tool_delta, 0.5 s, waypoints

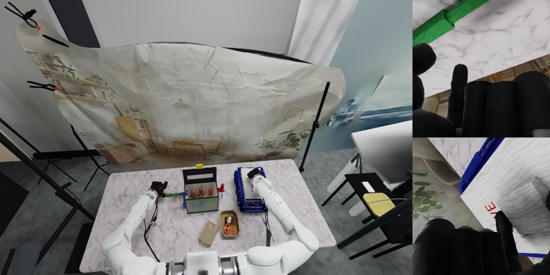R 327 1149 707, 20 98 1, 0 1 -100, 49, tips -28 -123 202, -15 -184 198, -30 -137 94, -13 -136 82, 2 -128 80. L -340 1269 698, 31 95 4, -12 -1 99, 32, tips -35 146 187, -25 178 183, -29 139 86, -18 136 76, 1 131 70. Camera 1337, -1 71 70, 100 2 0

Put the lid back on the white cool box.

R503502525499500499515t493507501i493492503l500500500 L510496550501500500502t501501500i500500500l500500500
